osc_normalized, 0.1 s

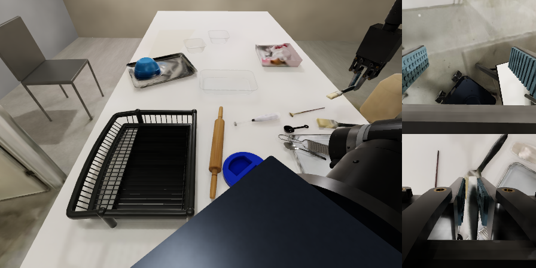R 227 -917 203, -3 -10 -99, -98 21 1, 13. L 357 495 339, 33 2 -94, 61 -77 20, 84. Base. Head -39 46. Camera 95 -37 606, 54 -44 -72, -63 -78 0

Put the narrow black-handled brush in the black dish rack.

[-0.005, -0.003, -0.002, 0.002, 0.003, -0.005, 1.00, 0.000, 0.000, 0.000, 0.000, 0.000, 0.000, -1.00, 0.000, 0.000, 0.000, 0.000, 0.000]
